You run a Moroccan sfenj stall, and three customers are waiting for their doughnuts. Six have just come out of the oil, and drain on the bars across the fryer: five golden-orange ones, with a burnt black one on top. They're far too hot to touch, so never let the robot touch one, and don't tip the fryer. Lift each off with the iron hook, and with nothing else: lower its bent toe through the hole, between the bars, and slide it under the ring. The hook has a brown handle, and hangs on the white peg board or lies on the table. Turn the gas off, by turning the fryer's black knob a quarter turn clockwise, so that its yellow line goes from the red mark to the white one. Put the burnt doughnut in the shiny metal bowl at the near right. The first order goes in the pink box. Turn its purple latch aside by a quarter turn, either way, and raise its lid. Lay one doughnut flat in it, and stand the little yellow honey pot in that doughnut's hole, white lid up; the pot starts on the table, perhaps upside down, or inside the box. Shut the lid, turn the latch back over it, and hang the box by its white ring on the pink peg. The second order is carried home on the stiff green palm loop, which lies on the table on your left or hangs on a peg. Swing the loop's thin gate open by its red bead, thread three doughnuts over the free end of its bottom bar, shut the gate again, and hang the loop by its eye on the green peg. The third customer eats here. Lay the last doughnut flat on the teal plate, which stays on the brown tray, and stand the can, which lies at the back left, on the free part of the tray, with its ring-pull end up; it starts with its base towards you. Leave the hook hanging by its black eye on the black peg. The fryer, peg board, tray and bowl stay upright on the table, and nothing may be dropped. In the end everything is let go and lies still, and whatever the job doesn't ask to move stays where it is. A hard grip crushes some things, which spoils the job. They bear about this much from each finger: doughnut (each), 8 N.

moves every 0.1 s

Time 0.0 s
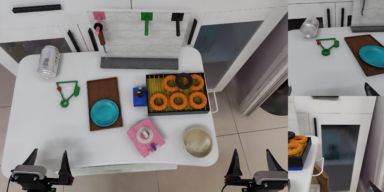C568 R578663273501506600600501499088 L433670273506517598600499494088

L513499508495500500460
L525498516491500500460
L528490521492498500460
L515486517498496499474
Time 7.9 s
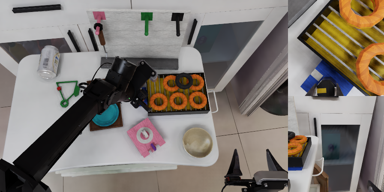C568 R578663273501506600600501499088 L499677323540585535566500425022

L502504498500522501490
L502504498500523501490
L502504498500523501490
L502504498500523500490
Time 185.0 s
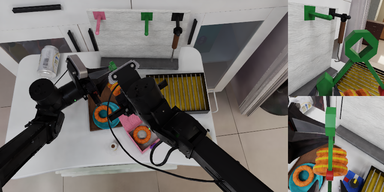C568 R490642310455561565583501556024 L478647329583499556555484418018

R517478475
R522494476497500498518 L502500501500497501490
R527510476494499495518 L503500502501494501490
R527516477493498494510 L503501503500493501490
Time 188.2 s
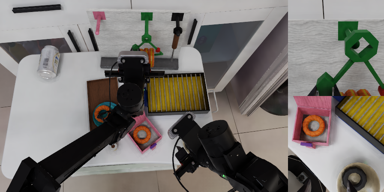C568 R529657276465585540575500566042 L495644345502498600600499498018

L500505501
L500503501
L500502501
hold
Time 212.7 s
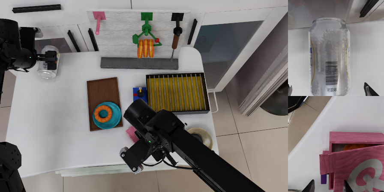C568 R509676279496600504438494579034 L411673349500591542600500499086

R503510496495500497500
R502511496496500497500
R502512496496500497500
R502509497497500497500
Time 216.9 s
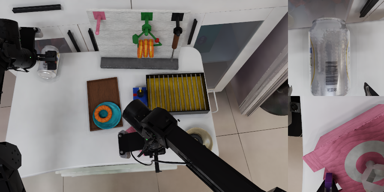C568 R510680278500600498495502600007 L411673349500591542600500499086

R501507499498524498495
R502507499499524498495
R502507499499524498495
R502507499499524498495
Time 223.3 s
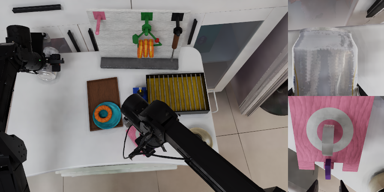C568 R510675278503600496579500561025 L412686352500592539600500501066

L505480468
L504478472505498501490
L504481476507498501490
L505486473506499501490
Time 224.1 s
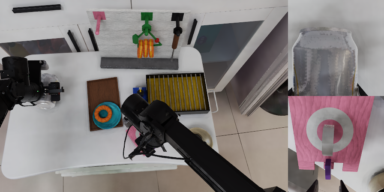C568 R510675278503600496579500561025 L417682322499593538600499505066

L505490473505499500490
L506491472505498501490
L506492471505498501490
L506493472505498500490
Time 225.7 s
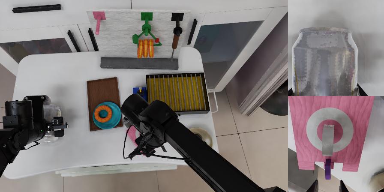C568 R510675278503600496579500561025 L422686296497592540600500508066

L500502505
L500501504
L500500503
L500500502
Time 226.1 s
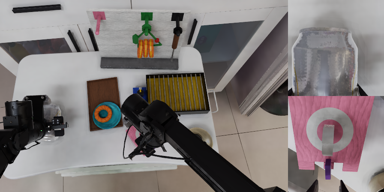C568 R510675278503600496579500561025 L422686297497591541600500508066

L500501502
L500501502
L500500502
hold
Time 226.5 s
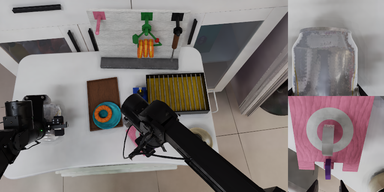C568 R510675278503600496579500561025 L422686297497591542600500508066

hold
L500501501500500500514
L500501500500500500513
L500500500500500500510
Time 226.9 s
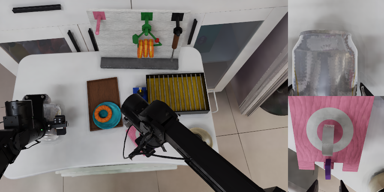C568 R510675278503600496579500561025 L422686298497590543600500508077

L501501498
L500501498
L500500498
L500501499491500499500
L500501501484500499500
L500501502480500499500
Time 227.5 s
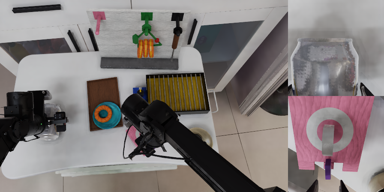C568 R510675278503600496579500561025 L422686300498595531600500508077

L500502499478500499500
L500502497477499498500
L500502497477499498500
L501501496478499498500
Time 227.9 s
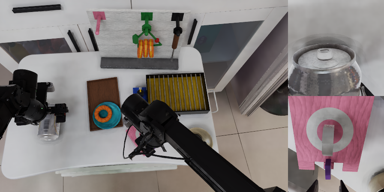C568 R510675278503600496579500561025 L421687301499600508600500508077

L501500495479500499500
L501499494485500499500
L500499493491499500500
L500499495496499500460
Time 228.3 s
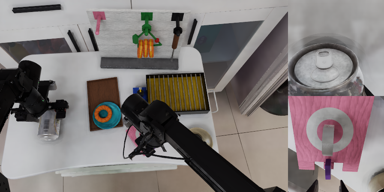C568 R510675278503600496579500561025 L421687301501599489600500508072

L500499497498499500460
L500499497499500500460
L500499498499500500460
L500500499499500500460
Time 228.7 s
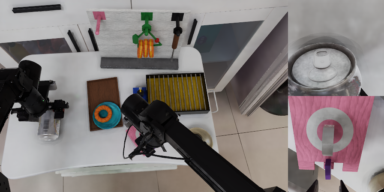C568 R510675278503600496579500561025 L422687301501599489600500508066

hold
hold
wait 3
L500495498
L500490498
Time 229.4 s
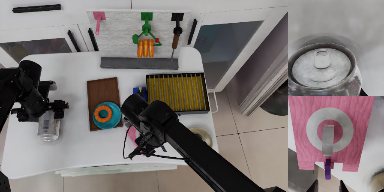C568 R510675278503600496579500561025 L422686300501599488600500508066

L500484501507500500490
L500480504515500501490
L504481507517501500490
L507484511516502499490
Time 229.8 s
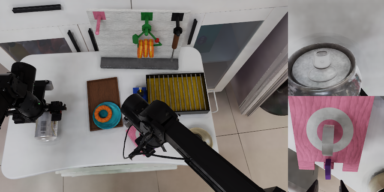C568 R510675278503600496579500561025 L422681299500600499600500508066

L513486516518503498490
L517483519522505497490
L520479522525505497490
L520478524525505497490
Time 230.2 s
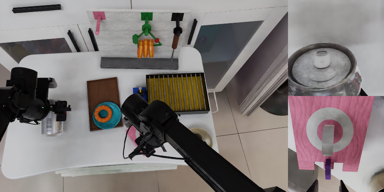C568 R510675278503600496579500561025 L428677303503598520600496502066

L519478524525505496490
L519477525526505496490
L520476526527506496490
L520474527528506496490
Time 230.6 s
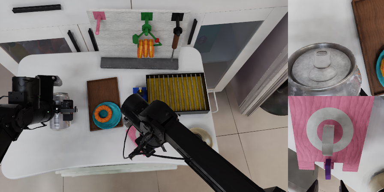C568 R510675278503600496579500561025 L435673308509590543600493495066

L522473527528506496490
L523472528528506496490
L523472528529505496490
L523472528529505495490
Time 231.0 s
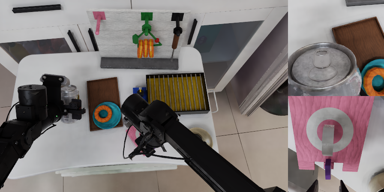C568 R510675278503600496579500561025 L442670312514578561599492487066

L524472529530505495490
L524471529530505495490
L525470529531506495490
L525470529532505495490
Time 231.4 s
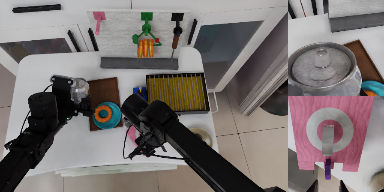C568 R510675278503600496579500561025 L450669319521560577597493479066

L525471528532505495490
L523471525530505495490
L514469520524503496490
L513469517523503496490
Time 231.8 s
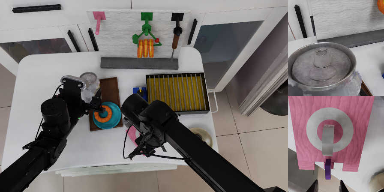C568 R510675278503600496579500561025 L458669325528539588596495471066

L513471515523503497490
L513474514521503497490
L512472512520503497490
L507470509517502497490
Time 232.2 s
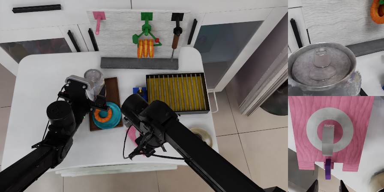C568 R510675278503600496579500561025 L462669329531528591595497468066

L505474507515502497490
L505478506514502498490
L505481506514502498490
L505480506514501498490
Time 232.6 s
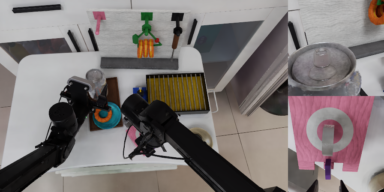C568 R510675278503600496579500561025 L463671330533524592594498467066

L505477506514501498490
L504475505513501498490
L501474504512500498490
L501474503511500498490
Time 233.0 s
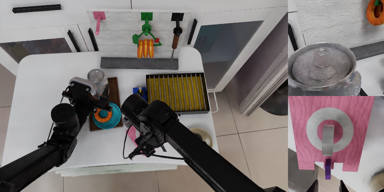C568 R510675278503600496579500561025 L464671330533521592594498466066

L501474503511500498490
L501475503510500498490
L501475503510500498490
L500478503509500498490
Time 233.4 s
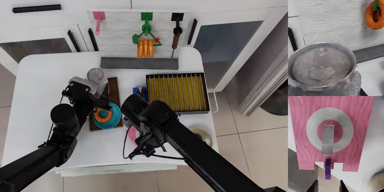C568 R510675278503600496579500561025 L464669331533519592594499466066

L500482502507500499490
L500487501505500499490
L500493501
L500496501
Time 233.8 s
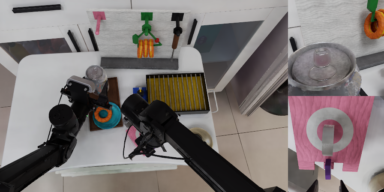C568 R510675278503600496579500561025 L464665331534513593594500466066

hold
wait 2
L500507501
L501513501500500499490
L501514501
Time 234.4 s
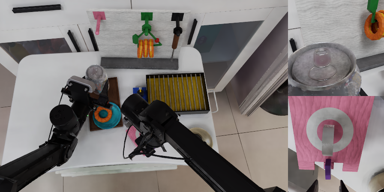C568 R510675278503600496579500561025 L464666332534511594594500466066

L500516500
L500515500499500499490
L500515499
L500514499499500498490
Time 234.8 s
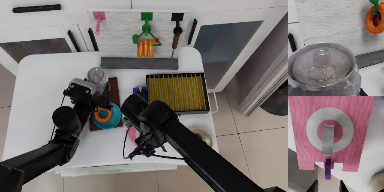C568 R510675278503600496579500561025 L464670332533511594594500466066

L501510499
L501509498
L500510498
L500512499
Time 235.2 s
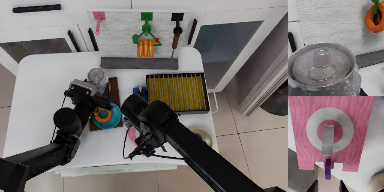C568 R510675277503600496579500561025 L464672332533509594594499467066

L500513499
L500510498
L500507498
L500506498
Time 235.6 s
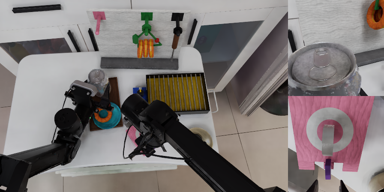C568 R510675277503600496579500561025 L464673332533509594594499467066

L500506498
L500506498
L500507498
L500506499
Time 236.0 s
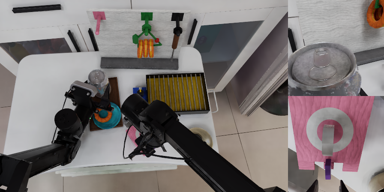C568 R510675277503600496579500561025 L464674332533510594594498467066

L500503499
hold
hold
L500500500500501500522
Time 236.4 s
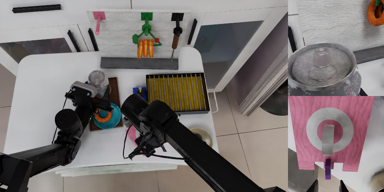C568 R510675277503600496579500561025 L464674332533511594594498467066

L500500500500501500522
L500500500500500500518
L499509499496500501500
L499510499496499501500
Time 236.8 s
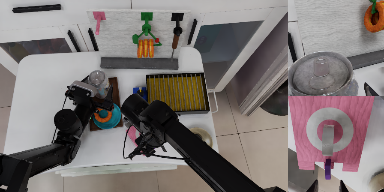C568 R510675277503600496579500561025 L465672332535508593594498465087

L499509499496500501500
L499506500
L500504499
hold
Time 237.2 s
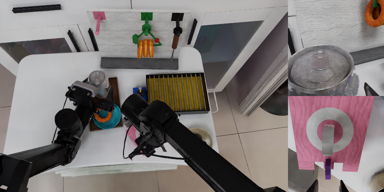C568 R510675277503600496579500561025 L465674332535511593594498465087

hold
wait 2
R514494501505501503500 L498497495
R527488503509502505500 L496495490
R528483507510502507500 L496494490
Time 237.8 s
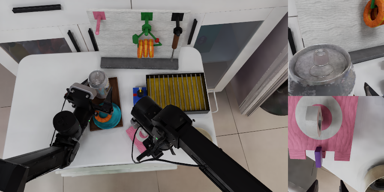C568 R516672277499600500580501560025 L464673329535511593594498465087

R527483509511501507500 L493491482
R528486507511500506500 L489487473
R528485507511500506500 L489484472
R529484508512501507500 L503493474498504503461
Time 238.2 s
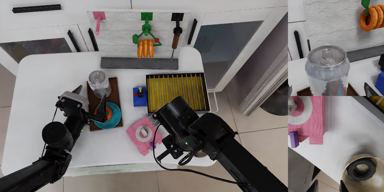C568 R528667279491599513581500558025 L460667320534510593594498466080

R531483508512501507500 L517502475494509505461
R526484507511501506500 L520506478493510506475
R513491505507500504500 L522506476492512507494
R502498503503499502500 L525507473492513508500
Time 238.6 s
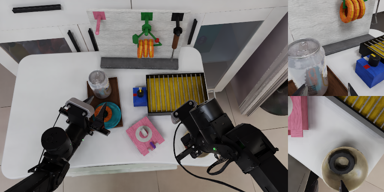C568 R537662280486596524582498556025 L468667311545520587589500454049

R498500502 L520507478493510506500
R499499502 L520508478493510506500
L522507474492512507500
R499500502 L519505478494510506500
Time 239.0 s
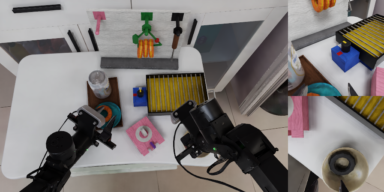C568 R536662281485596524582499557025 L476668302555530578582501442049

L520504478493511506500
L523504475493512507500
L519503480494510506500
L519504479494510506500
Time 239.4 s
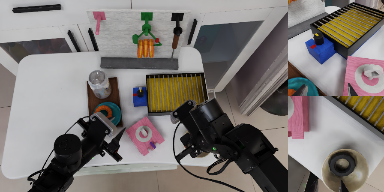C568 R536662281485596524582499557025 L483669294562540568573501432049

L518503480494510506500
L518502480495510505500
L512502487496506504500
L511503491497505503500
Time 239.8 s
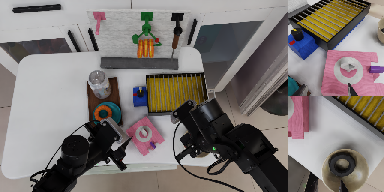C568 R536662281485596524582499557025 L489670287565548559567500425049

L511503494498505503500
L511504496498504503500
L510504497498504502500
L509503497499503502500
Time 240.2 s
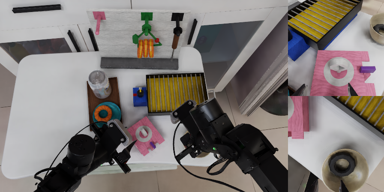C568 R536662281485596524582499557025 L492671285567551554563500423049

L508503497499503502500
L508503497499503502500
L508503498499503502500
L506502499
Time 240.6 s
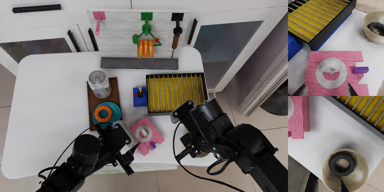C568 R536662281485596524582499557025 L495671284568553551561499421049

L503502500
L501501501
hold
hold
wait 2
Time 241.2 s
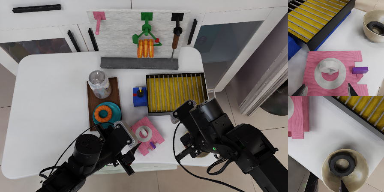C568 R536662281485596524582499557025 L496672284568553551560500420049

hold
hold
hold
L507504504
L512508507
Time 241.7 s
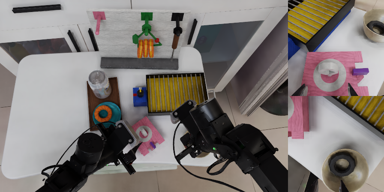C568 R536662281485596524582499557025 L496673285568554550560500420049

L509505506
L508502507
L509502508
L508503508
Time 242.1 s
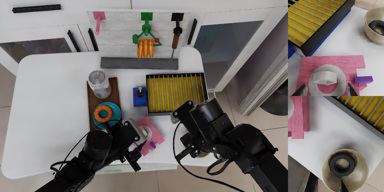C568 R536662281485596524582499557025 L500676287568554550559500419049

L506501506
L506500506
L506501505
L506502506
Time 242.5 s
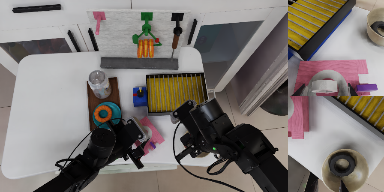C568 R536662281485596524582499557025 L502678289568554550559500419049

L505500505
L503499504
L502499503
L502499502501499499460
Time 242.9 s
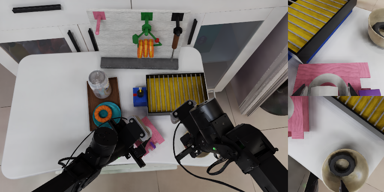C568 R536662281485596524582499557025 L503678289568554550559501419042

L501498501501499499460
L501497501500500499466
L501498501500500499474
L501498501500500499474
